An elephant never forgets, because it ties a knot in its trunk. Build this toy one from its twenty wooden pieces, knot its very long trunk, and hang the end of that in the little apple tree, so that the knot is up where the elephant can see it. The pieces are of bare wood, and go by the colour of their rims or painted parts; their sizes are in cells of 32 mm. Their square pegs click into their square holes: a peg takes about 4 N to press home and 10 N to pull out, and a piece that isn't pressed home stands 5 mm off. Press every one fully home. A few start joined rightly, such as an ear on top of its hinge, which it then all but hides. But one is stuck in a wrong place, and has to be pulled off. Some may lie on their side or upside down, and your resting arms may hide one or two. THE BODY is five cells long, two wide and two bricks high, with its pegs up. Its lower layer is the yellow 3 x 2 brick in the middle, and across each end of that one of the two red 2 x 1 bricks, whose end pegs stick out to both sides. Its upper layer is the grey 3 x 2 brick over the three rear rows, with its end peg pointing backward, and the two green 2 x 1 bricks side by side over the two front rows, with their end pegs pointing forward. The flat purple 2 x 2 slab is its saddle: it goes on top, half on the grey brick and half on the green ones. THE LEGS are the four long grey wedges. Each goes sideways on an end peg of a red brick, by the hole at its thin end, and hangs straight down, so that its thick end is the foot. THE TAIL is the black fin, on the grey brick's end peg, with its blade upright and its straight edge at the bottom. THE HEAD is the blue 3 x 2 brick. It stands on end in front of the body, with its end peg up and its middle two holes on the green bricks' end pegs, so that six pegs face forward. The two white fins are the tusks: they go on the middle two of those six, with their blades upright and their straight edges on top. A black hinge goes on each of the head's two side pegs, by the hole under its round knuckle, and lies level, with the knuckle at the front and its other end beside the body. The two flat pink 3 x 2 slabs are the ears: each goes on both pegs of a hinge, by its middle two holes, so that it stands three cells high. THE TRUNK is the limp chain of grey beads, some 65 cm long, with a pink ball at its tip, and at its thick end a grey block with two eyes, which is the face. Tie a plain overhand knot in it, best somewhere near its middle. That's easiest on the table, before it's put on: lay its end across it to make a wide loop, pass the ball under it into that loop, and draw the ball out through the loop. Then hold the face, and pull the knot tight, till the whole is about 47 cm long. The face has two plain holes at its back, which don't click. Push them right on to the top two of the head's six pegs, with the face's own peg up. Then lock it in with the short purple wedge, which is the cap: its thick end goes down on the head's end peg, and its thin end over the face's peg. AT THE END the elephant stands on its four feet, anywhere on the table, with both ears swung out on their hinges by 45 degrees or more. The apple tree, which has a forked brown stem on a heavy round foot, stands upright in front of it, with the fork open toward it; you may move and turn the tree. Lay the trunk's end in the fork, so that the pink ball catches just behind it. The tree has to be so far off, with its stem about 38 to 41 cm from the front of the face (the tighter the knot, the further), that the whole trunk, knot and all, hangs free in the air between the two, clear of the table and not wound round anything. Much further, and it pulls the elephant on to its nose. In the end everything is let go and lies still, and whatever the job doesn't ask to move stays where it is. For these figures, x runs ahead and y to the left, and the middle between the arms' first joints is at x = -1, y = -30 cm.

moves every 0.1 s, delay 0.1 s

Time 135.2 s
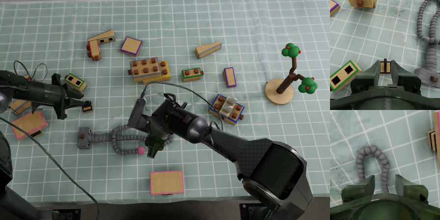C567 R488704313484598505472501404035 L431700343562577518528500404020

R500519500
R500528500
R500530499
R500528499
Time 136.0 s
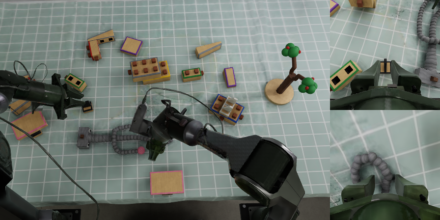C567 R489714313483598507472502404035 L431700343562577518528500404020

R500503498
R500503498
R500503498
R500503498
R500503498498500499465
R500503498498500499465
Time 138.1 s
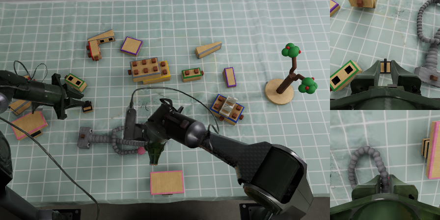C567 R486702305484599501502501400015 L431700343562577518528500404020

R489503476500478501490
R491511479500480501490
R493517483500482500490
R496516489499488500490
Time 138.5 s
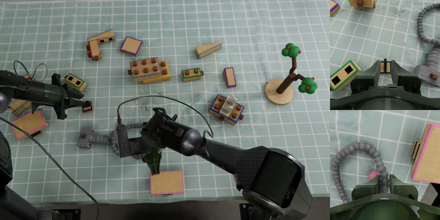C567 R483704298483598497526502403015 L431700343562577518528500404020

R498517493499492499490
R499518495499494499490
R499517496499494499490
R500516496499496499490
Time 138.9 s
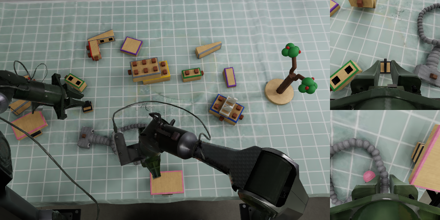C567 R482708297483599496533502406015 L431700343562577518528500404020

R500515497498497499490
R501514497
R501514498
R501513498499499499490
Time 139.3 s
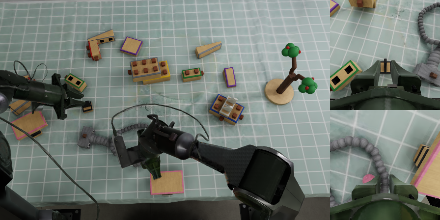C567 R482711297483598495537502407015 L431700343562577518528500404020

R501512498
R502510498
R502508498
R502506497
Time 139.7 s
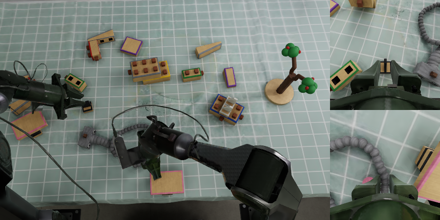C567 R482713297483598496537502407015 L431700343562577518528500404020

R502505497
R502505497
R502505497
R502505497
R501505498
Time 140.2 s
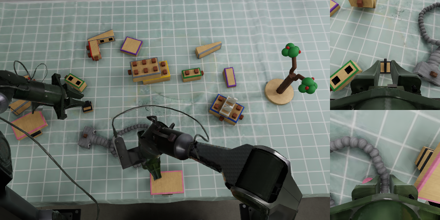C567 R482713297484599495537502407015 L431700343562577518528500404020

R501503498
R501502499
R500502499
R500502499
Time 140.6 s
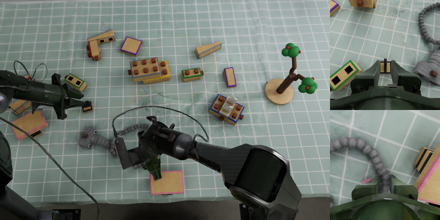C567 R482714296484599495537501407015 L431700343562577518528500404020

R501502499
R500502499
R500502499
R501502499
R500502499
R500502499
R501502499
R501502499
R500502499
R501502499
R501502499
R500502499
R501502499
R500502499499500500514
R500502499499500500513
R501502499499500500509
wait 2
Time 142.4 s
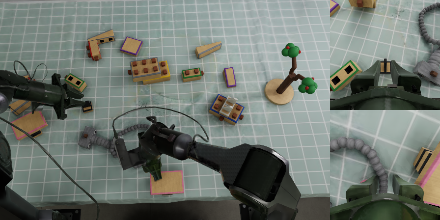C567 R482714296484599494538500407026 L431700343562577518528500404020

hold
R499499502
R499498501
R499492501
R499486501
R500475504
R500464507501502501500
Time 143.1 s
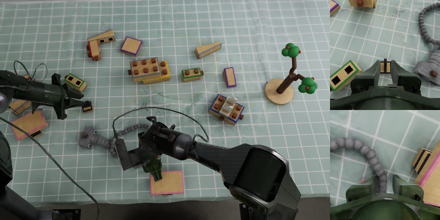C567 R482713295485599493538499408026 L431700343562577518528500404020

R507464520502506501500
R515470531502510501500
R515480529502509500500
R518486531502510500500
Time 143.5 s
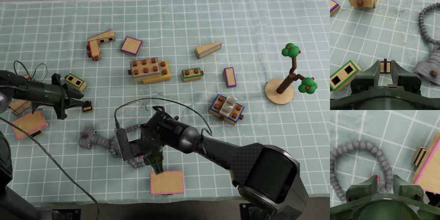C567 R484706301483598494533500406026 L431700343562577518528500404020

R520488534502512501500
R523488537502513501500
R526488538502514501500
R527488537503514501500
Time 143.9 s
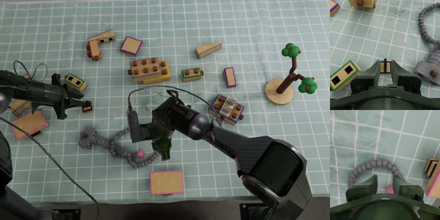C567 R492705312483598496519500402026 L431700343562577518528500404020

R527488536503513501500
R526488532503512501500
R523489528503510501500
R520489523503509501500
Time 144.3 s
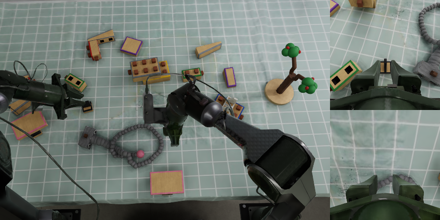C567 R500704322482598500505500400026 L431700343562577518528500404020

R516490519502507501500
R514490516502506501500
R511490513502504500500
R509490512502504500500
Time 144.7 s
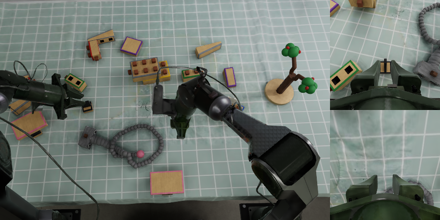C567 R505704326482598501499501400026 L431700343562577518528500404020

R508490511502504500500
R508491510502504501500
R509491510502503500500
R508491510502503500500
